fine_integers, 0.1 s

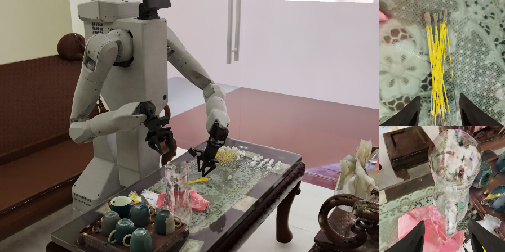R 431 -312 253, 75 -34 -56, -41 -91 -1, 49. L 429 -42 46, -27 -26 -93, -81 58 7, 43. Camera 1363 -1508 912, -53 77 -34, 82 57 0
43075,-31231,25328,25591,-5576,13543,4892,42892,-4205,4553,12841,-24539,1525,4312

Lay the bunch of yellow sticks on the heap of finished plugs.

43084,-31234,25337,25590,-5565,13547,4976,42914,-4180,3744,12774,-24482,1524,4414
